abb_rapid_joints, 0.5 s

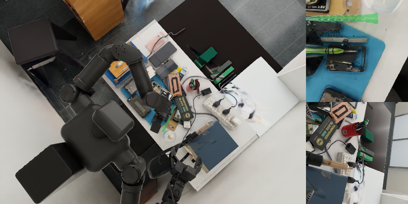R joints 74 -42 -131 -148 -132 66 -1, 263 -323 273, 76 25 -60, 30 -95 -2, 103. L joints 75 173 77 -118 18 43 -69, 289 -99 23, 0 0 -100, -43 90 0, 16. Camera 190 -130 1224, 8 10 -99, 77 -64 0
T_ROB_R: MoveAbsJ [74.2,-41.9,-130.8,-148.2,-132.1,65.7,-1.2], vmax, fine, tool0;
T_ROB_R: g_MoveTo 103.0;
T_ROB_L: MoveAbsJ [75.2,172.9,76.6,-117.7,17.7,42.9,-69.2], vmax, fine, tool0;
T_ROB_L: g_MoveTo 16.0;

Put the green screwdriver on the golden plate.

T_ROB_L: MoveAbsJ [77.8,172.5,77.0,-117.7,14.5,43.6,-70.6], vmax, fine, tool0;
T_ROB_L: g_MoveTo 16.8;
